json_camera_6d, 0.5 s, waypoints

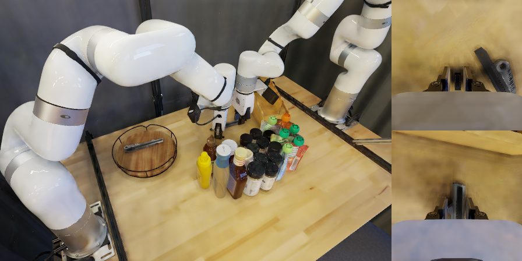R 194 -48 1014, 0 72 70, 37 65 -67, 25. L 95 16 950, 0 72 70, 20 -68 70, 19. Camera 690, 0 -72 -70
{"right": {"position": [0.194, -0.048, 1.014], "rotation": [0.930, -0.254, 0.265, 0.367, 0.648, -0.667], "gripper": 0.025}, "left": {"position": [0.095, 0.016, 0.950], "rotation": [-0.980, -0.137, 0.144, 0.199, -0.683, 0.703], "gripper": 0.019}}

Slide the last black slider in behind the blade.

{"right": {"position": [0.195, -0.048, 1.014], "rotation": [0.931, -0.253, 0.264, 0.366, 0.649, -0.667], "gripper": 0.000}, "left": {"position": [0.095, 0.015, 0.950], "rotation": [-0.981, -0.133, 0.141, 0.194, -0.684, 0.703], "gripper": 0.001}}
